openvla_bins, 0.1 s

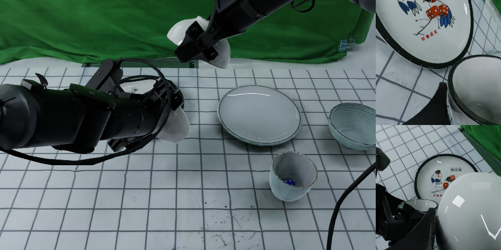R 18 -143 511, -59 22 78, 50 -65 57, 96. L -48 -17 563, 34 -3 94, 69 -67 -27, 75. Camera 505, 1 -67 -74

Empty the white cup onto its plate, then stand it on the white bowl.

120 131 137 135 132 118 142 128 131 123 134 120 138 91
